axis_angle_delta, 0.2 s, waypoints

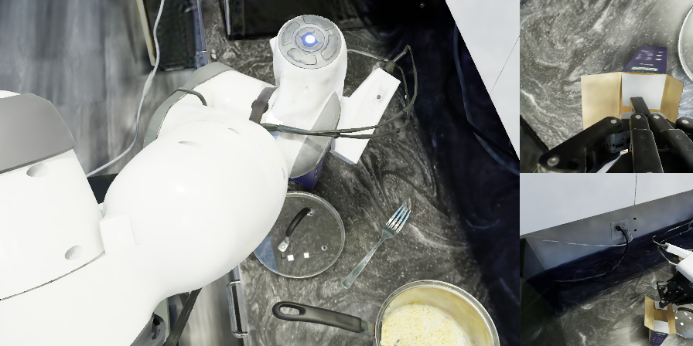R 469 223 156, 15 33 -93, -62 -70 -35, 0. Camera 286 -337 943, 9 52 -85, 98 -18 0

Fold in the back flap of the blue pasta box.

position: -0.1 -0.2 0.0; rotation: -0.97 -0.22 -0.03 0.7; gripper: 0.0
